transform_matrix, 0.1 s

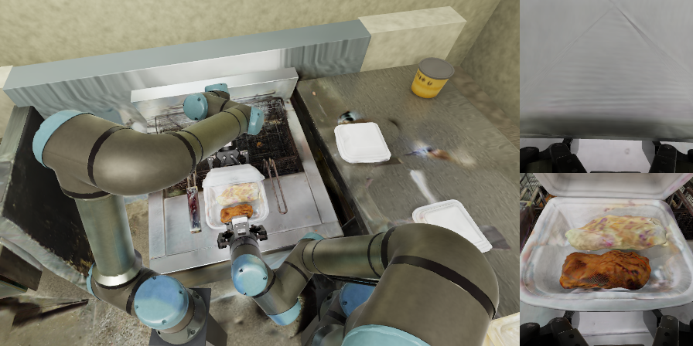R 234 70 119, 69 14 -71, 21 -98 0, 69. L 410 107 120, -63 -13 -77, -20 98 0, 69. Camera -150 -7 982, 57 2 -82, 1 -100 -1
right matrix: 0.695 0.209 0.688 0.234 0.152 -0.978 0.144 0.070 0.703 0.004 -0.712 0.119; gripper: 0.069
left matrix: -0.749 -0.205 -0.630 0.410 -0.157 0.979 -0.131 0.107 0.643 0.000 -0.765 0.120; gripper: 0.069

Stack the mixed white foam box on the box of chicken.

right matrix: 0.695 0.207 0.688 0.235 0.150 -0.978 0.144 0.070 0.703 0.003 -0.711 0.124
left matrix: -0.751 -0.200 -0.629 0.410 -0.154 0.980 -0.128 0.106 0.642 0.001 -0.767 0.123
